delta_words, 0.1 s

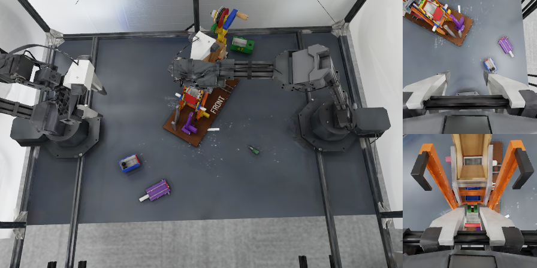R -26 805 443, 21 91 36, 86 1 -51, 17. L -285 670 298, 50 86 -2, -5 0 -100, 61. Camera 968, -1 95 30, 100 1 0

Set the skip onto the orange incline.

R left 2 down 10 near 5 tipaway 0 close 17 L tipaway 0 open 1
